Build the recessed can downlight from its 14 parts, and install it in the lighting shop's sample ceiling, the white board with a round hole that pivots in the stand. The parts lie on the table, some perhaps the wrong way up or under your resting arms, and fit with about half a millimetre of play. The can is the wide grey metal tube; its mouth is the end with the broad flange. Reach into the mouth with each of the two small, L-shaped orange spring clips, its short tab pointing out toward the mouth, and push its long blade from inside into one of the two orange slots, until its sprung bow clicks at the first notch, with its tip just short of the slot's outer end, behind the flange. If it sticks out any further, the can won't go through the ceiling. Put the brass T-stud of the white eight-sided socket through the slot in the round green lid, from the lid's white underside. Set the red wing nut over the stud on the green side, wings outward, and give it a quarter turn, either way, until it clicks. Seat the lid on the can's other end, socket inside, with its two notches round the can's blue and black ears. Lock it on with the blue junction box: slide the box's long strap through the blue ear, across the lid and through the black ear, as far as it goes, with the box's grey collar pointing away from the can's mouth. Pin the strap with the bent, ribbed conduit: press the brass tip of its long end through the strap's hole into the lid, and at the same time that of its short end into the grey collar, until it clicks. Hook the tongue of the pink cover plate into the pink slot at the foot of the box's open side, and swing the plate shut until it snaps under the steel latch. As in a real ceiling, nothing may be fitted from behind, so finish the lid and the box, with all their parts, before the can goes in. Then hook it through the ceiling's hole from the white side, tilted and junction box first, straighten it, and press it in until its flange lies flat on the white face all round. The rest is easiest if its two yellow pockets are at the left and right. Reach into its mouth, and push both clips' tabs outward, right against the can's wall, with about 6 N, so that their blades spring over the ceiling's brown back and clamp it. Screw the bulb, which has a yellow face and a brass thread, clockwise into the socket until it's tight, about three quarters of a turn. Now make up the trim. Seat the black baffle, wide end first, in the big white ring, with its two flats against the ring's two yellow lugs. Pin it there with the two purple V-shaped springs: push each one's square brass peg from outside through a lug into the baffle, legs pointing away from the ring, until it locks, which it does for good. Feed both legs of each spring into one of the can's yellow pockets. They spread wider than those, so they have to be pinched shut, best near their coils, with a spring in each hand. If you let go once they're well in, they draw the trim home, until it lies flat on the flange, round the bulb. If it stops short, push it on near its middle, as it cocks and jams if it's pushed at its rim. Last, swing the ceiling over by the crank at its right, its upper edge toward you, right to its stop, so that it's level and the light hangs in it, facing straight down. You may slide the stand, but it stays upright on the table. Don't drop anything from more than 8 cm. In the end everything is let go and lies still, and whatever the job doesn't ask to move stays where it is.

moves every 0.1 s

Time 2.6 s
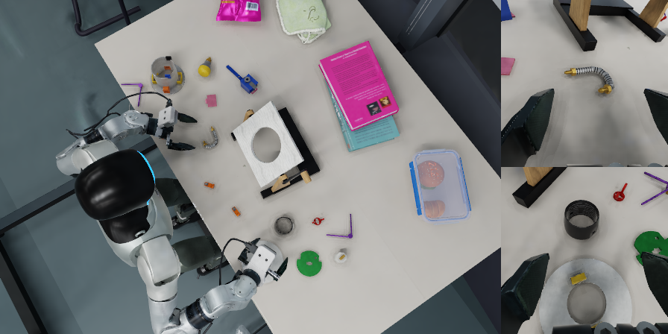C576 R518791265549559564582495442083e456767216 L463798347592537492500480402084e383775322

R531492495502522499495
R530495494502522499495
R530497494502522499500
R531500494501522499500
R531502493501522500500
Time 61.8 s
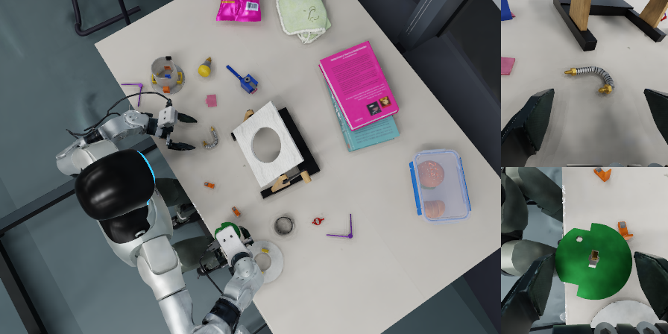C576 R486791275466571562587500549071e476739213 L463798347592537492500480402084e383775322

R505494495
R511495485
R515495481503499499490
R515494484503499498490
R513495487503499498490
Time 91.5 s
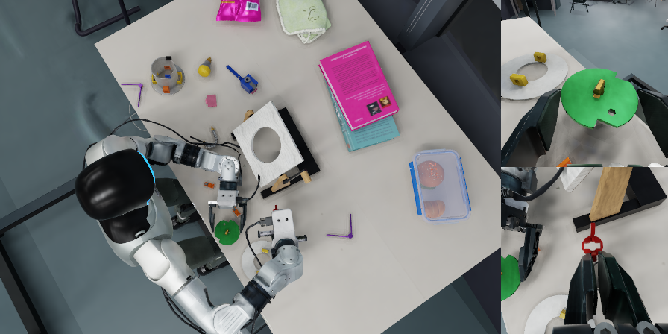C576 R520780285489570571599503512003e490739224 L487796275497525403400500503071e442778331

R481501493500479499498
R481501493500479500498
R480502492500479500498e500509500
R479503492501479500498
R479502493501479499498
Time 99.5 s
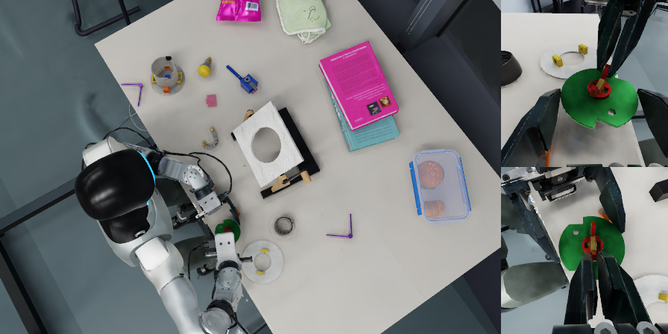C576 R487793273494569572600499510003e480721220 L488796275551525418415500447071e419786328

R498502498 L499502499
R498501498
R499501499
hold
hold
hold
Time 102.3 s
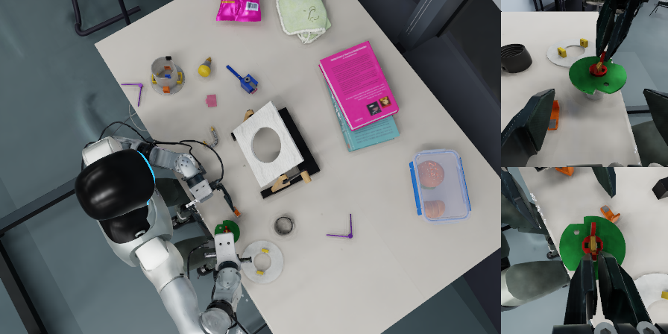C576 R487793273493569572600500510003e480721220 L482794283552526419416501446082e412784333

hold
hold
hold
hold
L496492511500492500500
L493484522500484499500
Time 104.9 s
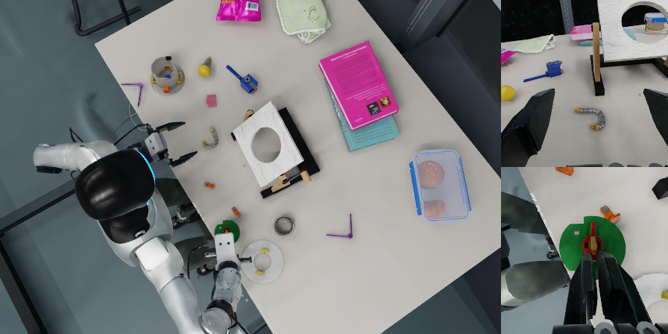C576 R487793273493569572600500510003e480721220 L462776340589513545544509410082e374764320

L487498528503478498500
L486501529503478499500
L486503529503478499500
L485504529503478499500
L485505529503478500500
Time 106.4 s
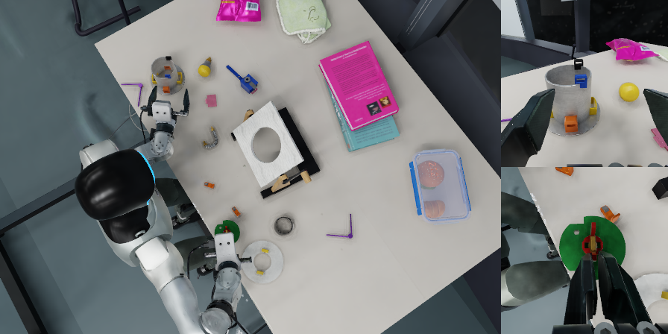C576 R487793273493569572600500510003e480721220 L445784380507502600600501493082e399785312

L485512523501481501500
L487510518501485501500
L490510514501488501500
L492508511502490501500
L495506508502492500500
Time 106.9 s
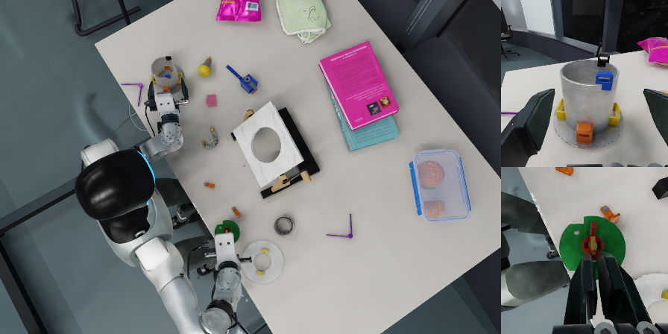C576 R487793273493569572600500510003e480721220 L440788387486502599599500514082e407787316

L496504507502494500500
L497503506502495501500
L498502506502495501500
L498502505502495501500
L498501504502496501500
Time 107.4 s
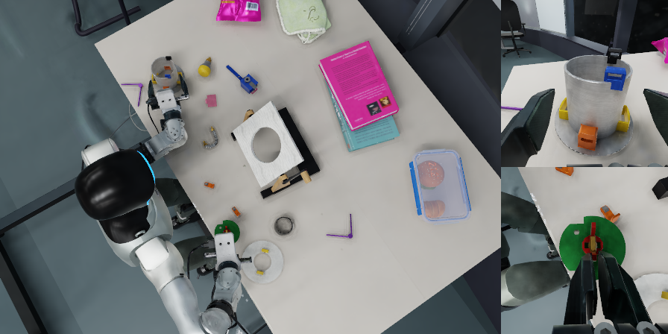C576 R487793273493569572600500510003e480721220 L439791390478502597597499522082e411788317

L499500502
L501498501
L503496500
L503495499
L503496499
L503496499
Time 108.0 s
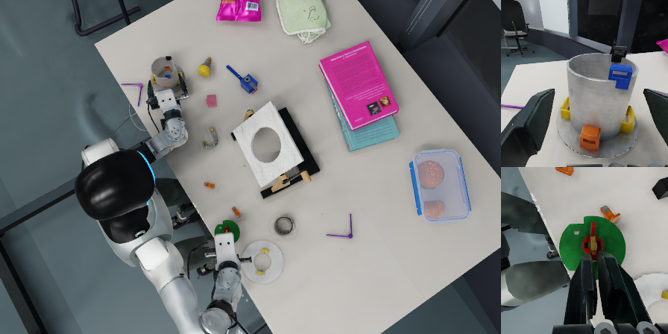C576 R487793273493569572600500510003e480721220 L438792391476501597597499524082e412788318

L503496499
L502498499
L502499500
hold
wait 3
L498500509
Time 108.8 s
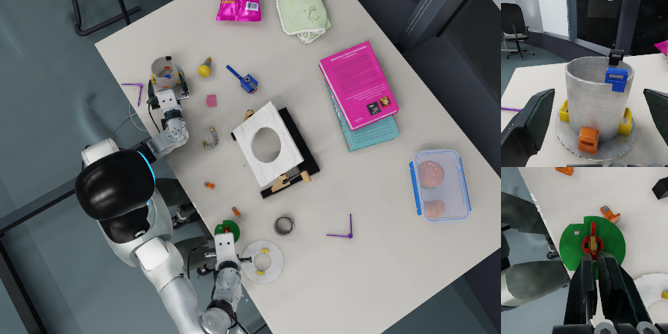C576 R487793273493569572600500510003e480721220 L439791391476500597597500524082e412788318

L497499515500498500500
L496501516
L494503514498498500500
L494503512
L494502511
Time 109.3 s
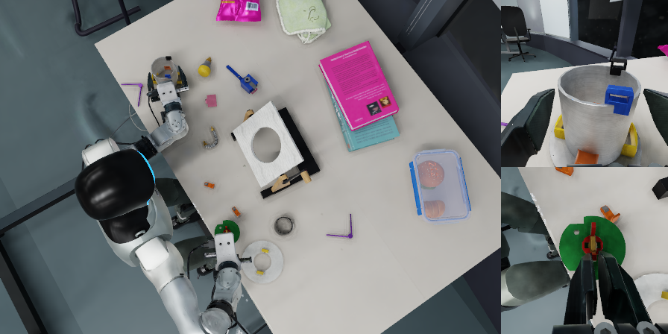C576 R487793273493569572600500510003e480721220 L438790396475499597597501525082e413787322

L495502510
L495502510
L496502510
L496501509
L496501507
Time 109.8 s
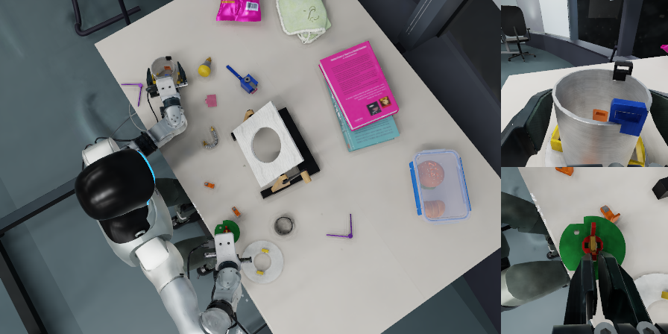C576 R487793273493569572600500510003e480721220 L437791400475500597597501525083e413787324

L496501505
L497501503
L498500502
L498500502
L498500501500499498475
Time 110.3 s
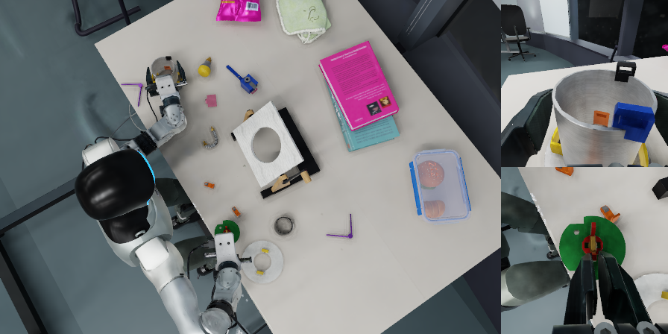C576 R487793273493569572600500510003e480721220 L436791401475500597597501525077e413787325

L498500501500499499475
L499500501500499499487
L499500500500499500487
L500500500500500500487
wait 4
R500487499 L502494497500503500490
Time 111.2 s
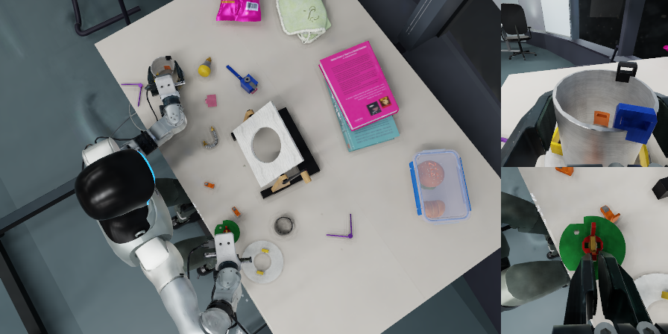C576 R487793272493570571600500510003e480721220 L436791401475500597597500525071e413787324

R499474499 L505487494500506500490
R498476503 L512484487500513500490
R496484509505500501498 L518483482501519499490
R497493507504500501498 L521486478501522499490
R499495505 L523486478502523499490
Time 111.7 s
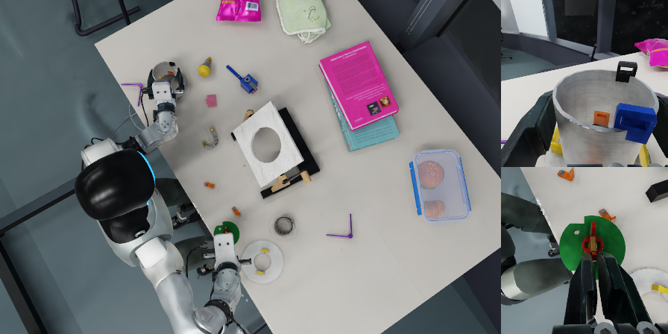C576 R487788271493571570600500509003e478715222 L440787394497502600600502503071e404786321

R500495504 L523487477501524498490
R500495504 L522488477501524498490
R500496503 L521490476501523498490
R499498502 L521490477501523498490
L520490477501523498490
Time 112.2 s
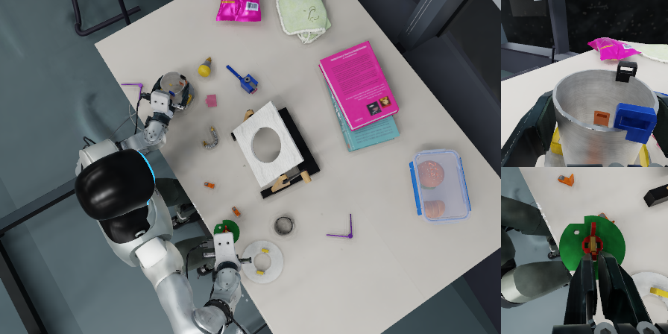C576 R487787272493570571600500509003e478714222 L449784384532502595595502468071e393782318

L520490476501523498490
L519491476501523498490
L518491476501522498490
L517492476500522498490
L518493476500522497490
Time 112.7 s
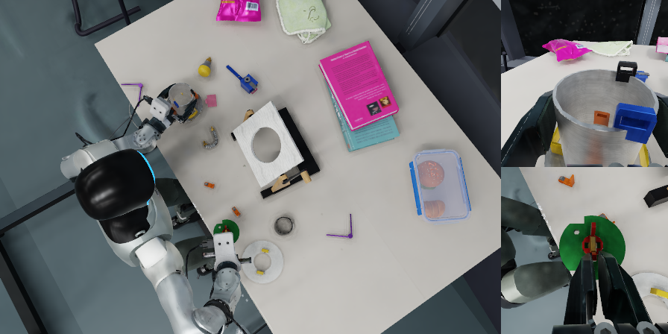C576 R487787272493570572600500509003e478714222 L458782374563502578578502437071e386777320

L517493476500522498490
L517494476500522498490
L516496476500522498490e494493504
L516495477500522498490e496495505
L514498478500521499490
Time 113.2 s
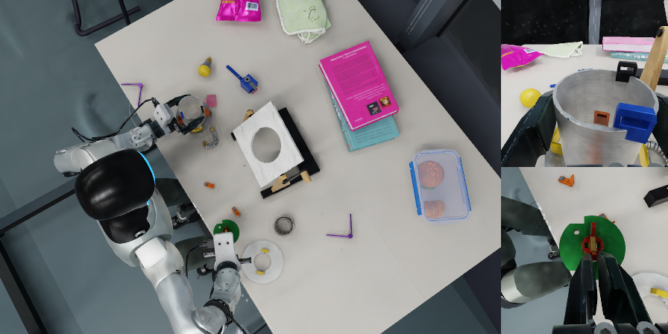C576 R487787272493570572600500509003e478714222 L466781363586502551551501414071e383774323

L513497479501521499490
L514498479500521499490
L514498478500522499490
L514500478499521499490
Re497502496 L514500479499521499490
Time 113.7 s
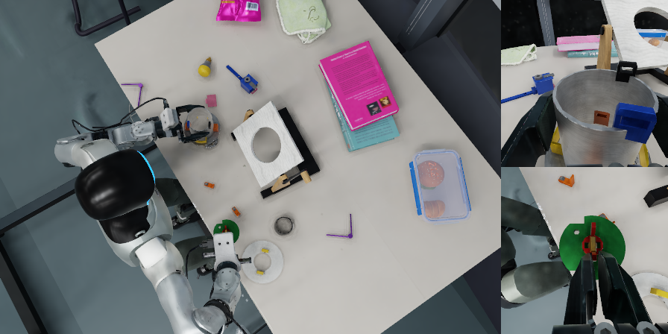C576 R487787272493570572600500509003e478714222 L473782353598502522522502402071e383772329

Re497502496 L514501479499521499490
R499502498 L514501479500521499490
R497504498 L514502478499521499490
L514503478499521499490
L513504479499521499490
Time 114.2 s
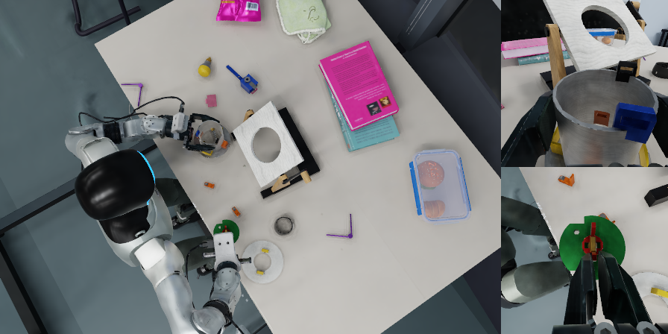C576 R487787272493570571600500509003e477715222 L481783341599501483483502401071e390773337

L513504479499521500490
L513504480499521500490
L513505480499521500490
L514507480499521500490
L513507481498520500490
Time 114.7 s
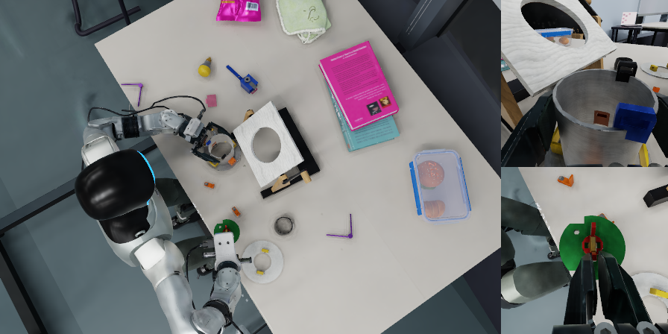C576 R487787273494570572600500509003e477715221 L487785330587502450450502413071e401776342

L508505488498513500490
L507504491498510500490
L507502492499509499490
L509501492499509498490
L507501494499507499490
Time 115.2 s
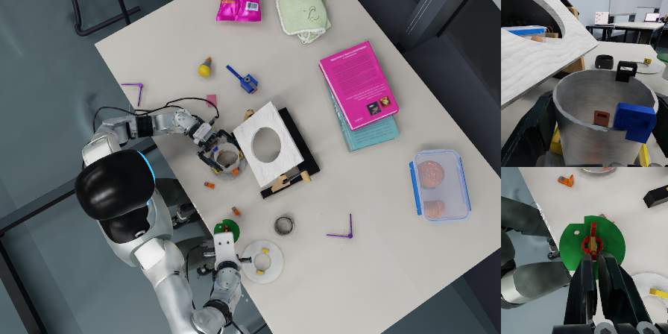C576 R487787273494570572600500509003e477715221 L490788325577502436436501423071e410778343

L505500497500505499490
L503501500
L503502501
L503500501500500497490
L503500502
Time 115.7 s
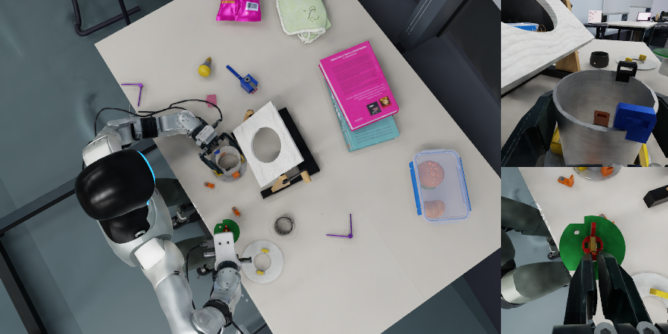C576 R487787273494570572600500509003e477715221 L491791323573502432432500427071e413779343

L503502503
L503501503
L503501503
L502501503
L502500503
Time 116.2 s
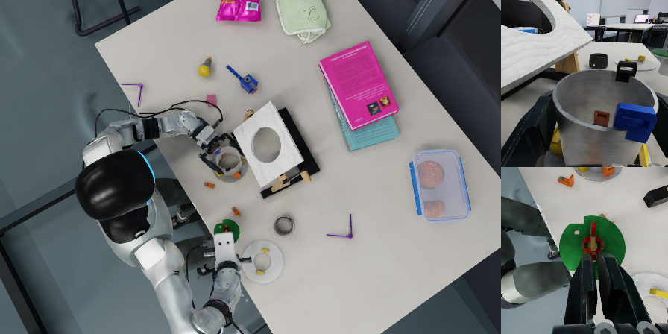C576 R487787273494570572600500509003e477715221 L491791323573500431431502427071e414779342

L502501503
L502501503
L502501503
L501500503
L501501503
L501501503
L500500502
